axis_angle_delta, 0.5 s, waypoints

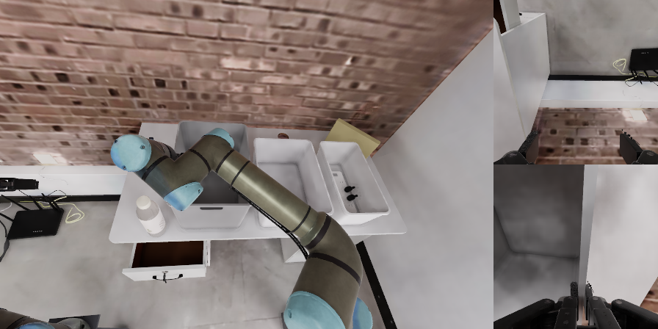R 479 119 225, 57 -11 -81, 1 99 -12, 9. L 377 533 228, 49 0 -87, -1 100 -1, 88. Camera 0 -4 850, 58 -16 -80, -9 -99 13

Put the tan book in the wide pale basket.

right position: 0.0 0.0 -0.1; rotation: -0.30 0.95 0.02 0.4; gripper: 6.2
left gripper: 8.8
